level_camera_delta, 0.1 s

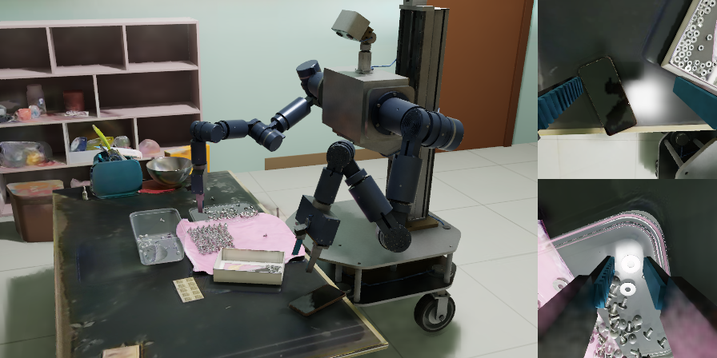R -257 829 1957, 0 100 -1, 0 1 100, 29. L 93 736 1373, -29 95 -7, -33 -3 94, 91. Camera 848, 0 34 94, 100 0 0

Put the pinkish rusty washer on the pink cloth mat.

R500502500500500500499 L500500500
